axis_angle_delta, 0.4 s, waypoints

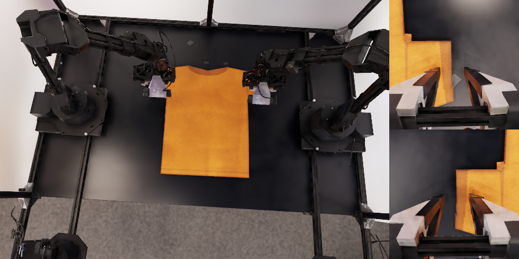R 133 -229 22, -3 -24 -97, 8 97 -24, 32. L 126 204 23, -6 25 -97, -14 96 26, 32. Camera -283 21 928, 26 1 -97, 6 -100 1

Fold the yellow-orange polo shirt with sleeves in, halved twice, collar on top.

right position: 0.4 0.1 0.0; rotation: 0.20 0.12 -0.97 0.2; gripper: 3.3
left position: 0.3 -0.2 0.0; rotation: 0.43 0.08 0.90 0.6; gripper: 3.3
